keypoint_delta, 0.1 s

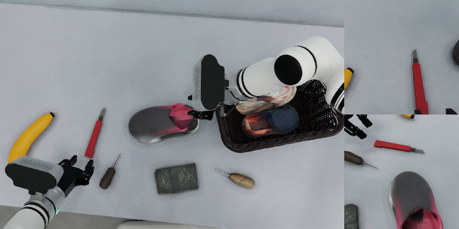R 32 754 222, -47 88 6, 3 -5 100, 31. L -246 816 93, 16 80 58, 97 0 -25, 36. Camera 879, -2 97 26, 100 3 0

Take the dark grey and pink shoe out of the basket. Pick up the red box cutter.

R493508505500500503500501494 L503509519495500500503500497
